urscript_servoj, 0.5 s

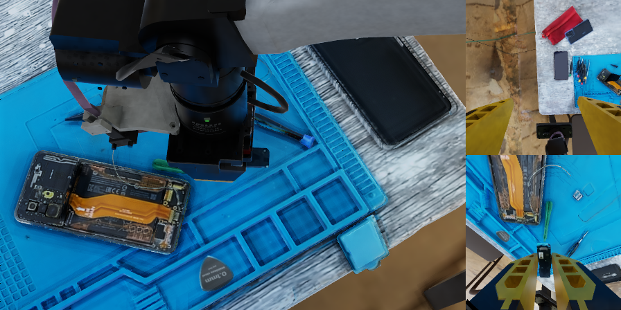R joints 53 126 108 -74 -5 -3, 242 -61 74, -9 1 -100, 82 -56 -8, 19. L joints 13 78 98 -84 6 12, 275 443 307, 46 -1 -89, -2 -100 0, 94. Camera 56 30 667, 28 -16 -95, -50 -87 0
servoj([0.9224, 2.1997, 1.8841, -1.2975, -0.0793, -0.0594]) # right
rq_move(203) # right
servoj([0.2260, 1.3548, 1.7176, -1.4655, 0.1131, 0.2127]) # left
rq_move(0) # left

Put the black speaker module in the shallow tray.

servoj([0.9871, 2.1674, 1.7604, -1.2372, -0.1104, -0.4459]) # right
rq_move(216) # right
